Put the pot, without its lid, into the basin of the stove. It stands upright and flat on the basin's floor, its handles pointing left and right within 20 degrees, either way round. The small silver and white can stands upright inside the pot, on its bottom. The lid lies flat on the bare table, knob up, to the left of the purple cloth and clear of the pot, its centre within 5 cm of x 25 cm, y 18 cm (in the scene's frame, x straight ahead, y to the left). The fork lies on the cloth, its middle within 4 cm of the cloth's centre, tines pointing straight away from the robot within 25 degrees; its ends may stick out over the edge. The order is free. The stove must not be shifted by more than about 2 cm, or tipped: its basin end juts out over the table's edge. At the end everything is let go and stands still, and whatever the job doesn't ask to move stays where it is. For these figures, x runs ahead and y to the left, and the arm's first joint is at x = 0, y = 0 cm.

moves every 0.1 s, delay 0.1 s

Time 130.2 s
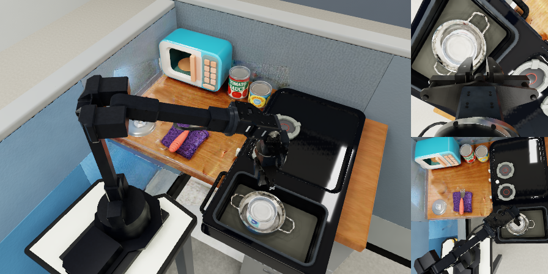C549 R529637340502600500482500598018

R500496503
R500496503
R500496503
R500497503
R500499502
hold
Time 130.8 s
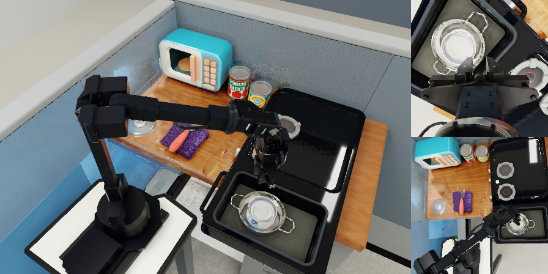C549 R529637341503600500482500598018

hold
hold
hold
hold
hold
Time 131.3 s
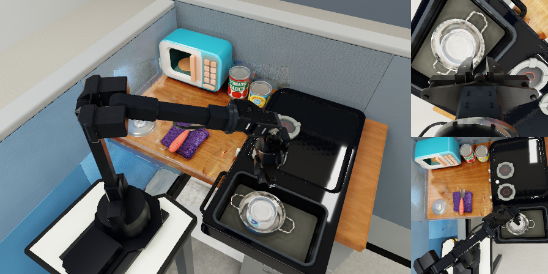C549 R529637341503600500482500598018

hold
hold
hold
hold
hold
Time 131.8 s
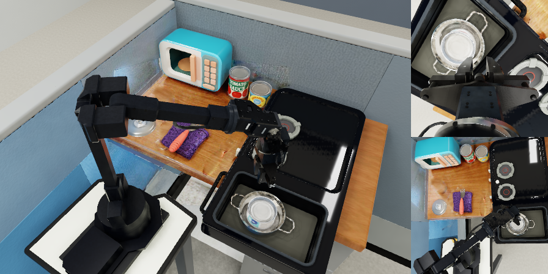C549 R529636341503600500482500598018

hold
hold
hold
hold
hold
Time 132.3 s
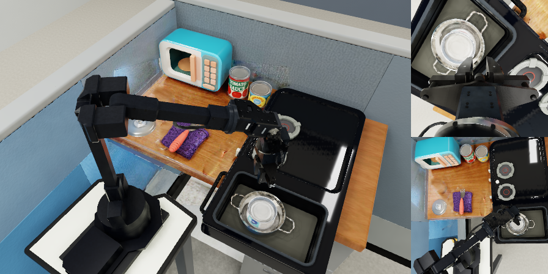C549 R529636341503600500482500598018

done
